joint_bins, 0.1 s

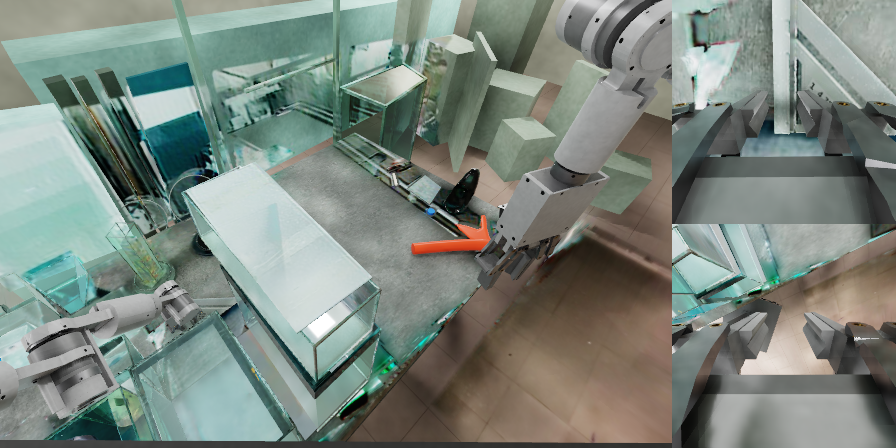R joints 5 49 22 -117 104 102 77, 400 -271 636, 0 0 -100, 34 -94 0, 41. L joints 53 90 -55 -10 -12 37 -85, 614 506 26, 22 23 -95, 71 -70 -1, 34. Torso joints 183. Base. Camera 104 -1 1069, 68 0 -73, 0 -100 1

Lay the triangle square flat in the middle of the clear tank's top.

128 128 128 128 128 128 128 139 128 128 128 125 128 130 126 0 128 128 128 128
